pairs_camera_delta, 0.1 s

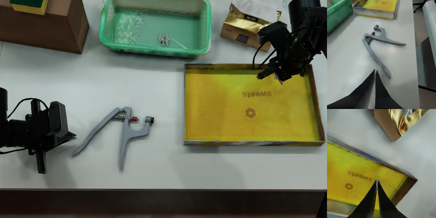R 280 -81 905, -4 30 95, 90 -40 17, 2. L -213 64 854, 74 10 67, 21 91 -36, 0. Camera 850, 2 -39 -92

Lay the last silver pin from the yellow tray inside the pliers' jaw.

R: position x=-58 y=+6 z=-29 rotation rx=-0.5 ry=+1.0 rz=+5.0 grip=-2 | L: position x=+0 y=+0 z=+0 rotation rx=+0.0 ry=-0.1 rz=-0.1
